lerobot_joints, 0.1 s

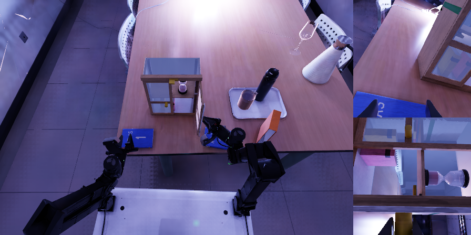R joints 7 99 25 76 -40 -90, 377 -143 140, 67 74 0, 0 0 100, 15. L joints -28 53 1 46 -25 -21, 281 233 122, 99 -5 -11, -1 -94 33, 44. Camera -100 -38 962, 51 3 -86, 3 -100 -2
{"right_j1.pos": 7.5, "right_j2.pos": 99.4, "right_j3.pos": 25.3, "right_j4.pos": 76.3, "right_j5.pos": -39.9, "right_j6.pos": -90.2, "right_grip.pos": 17, "left_j1.pos": -27.7, "left_j2.pos": 52.5, "left_j3.pos": 1.3, "left_j4.pos": 46.5, "left_j5.pos": -24.6, "left_j6.pos": -20.8, "left_grip.pos": 50}

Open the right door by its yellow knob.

{"right_j1.pos": 0.1, "right_j2.pos": 101.9, "right_j3.pos": 29.1, "right_j4.pos": 74.8, "right_j5.pos": -49.9, "right_j6.pos": -89.8, "right_grip.pos": 11, "left_j1.pos": -31.9, "left_j2.pos": 64.2, "left_j3.pos": 4.0, "left_j4.pos": 57.7, "left_j5.pos": -29.0, "left_j6.pos": -28.3, "left_grip.pos": 50}
